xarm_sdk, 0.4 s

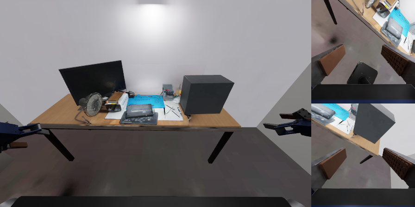R 330 -508 426, 78 1 -62, 30 -88 37, 75. L 279 490 361, 54 0 -84, 50 -81 31, 75. Base. Camera 17 -2 730, 82 0 -57, 0 -100 1
right.set_servo_cartesian([329.6, -507.6, 425.5, 149.0, -43.3, 41.6])
right.set_gripper_position(845)
left.set_servo_cartesian([278.9, 489.5, 361.5, 159.6, -25.9, 40.8])
left.set_gripper_position(850)
base.move(0.0, 0.0, 0.0)

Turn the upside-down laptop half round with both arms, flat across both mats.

right.set_servo_cartesian([329.5, -507.8, 425.4, 149.0, -43.3, 41.6])
left.set_servo_cartesian([278.7, 489.3, 361.3, 159.6, -25.8, 40.9])
base.move(19.0, 6.0, 0.2)
